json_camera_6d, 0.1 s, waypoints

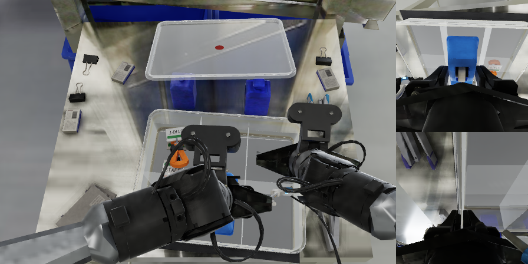R 184 42 698, 11 -9 99, -99 -7 10, 3. L 29 103 601, 14 16 98, -99 -4 14, 44. Camera 705, -5 -49 -87
{"right": {"position": [0.184, 0.042, 0.698], "rotation": [-0.065, 0.993, 0.097, -0.992, -0.074, 0.099], "gripper": 0.003}, "left": {"position": [0.029, 0.103, 0.601], "rotation": [-0.060, 0.987, -0.152, -0.989, -0.038, 0.143], "gripper": 0.044}}

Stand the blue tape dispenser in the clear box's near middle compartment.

{"right": {"position": [0.184, 0.042, 0.697], "rotation": [-0.067, 0.993, 0.101, -0.991, -0.077, 0.105], "gripper": 0.000}, "left": {"position": [0.027, 0.103, 0.606], "rotation": [-0.075, 0.986, -0.149, -0.991, -0.058, 0.120], "gripper": 0.032}}
